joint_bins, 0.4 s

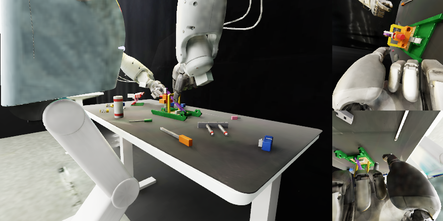R joints 135 -56 -89 118 -114 -38 -1, 321 -199 117, 9 31 -95, -74 -62 -27, 25, tips -37 -78 201, -32 -108 200, -18 -75 101, 2 -78 93, 20 -85 82. L joints 80 -27 -29 43 -7 44 4, 509 83 110, -40 -91 -10, 50 -13 -86, 20, tips -44 86 194, -43 113 194, -21 77 100, 0 79 94, 18 86 83. Camera -139 -683 200, 63 75 -19, 77 -64 0

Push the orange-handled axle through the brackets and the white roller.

137 109 113 129 131 127 133 74 128 128 128 128 128 128 128 128 128 128 128 128 128 128 128 128 128 128 128 128 128 128 58 128 128 128 128 128 128 128 128 128 128 128 128 128 128 128
